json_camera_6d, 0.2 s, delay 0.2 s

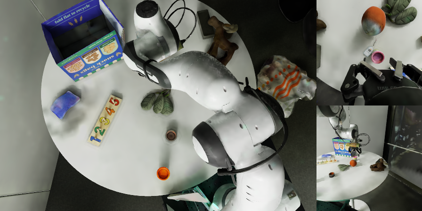R -33 -206 1208, 0 24 97, -84 53 -13, 87. Camera 1188, 0 -23 -97
{"arm": {"position": [-0.033, -0.206, 1.208], "rotation": [0.548, 0.812, -0.203, -0.837, 0.533, -0.128], "gripper": 0.087}}

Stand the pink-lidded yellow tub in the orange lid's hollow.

{"arm": {"position": [-0.032, -0.199, 1.225], "rotation": [0.548, 0.812, -0.199, -0.836, 0.534, -0.127], "gripper": 0.087}}
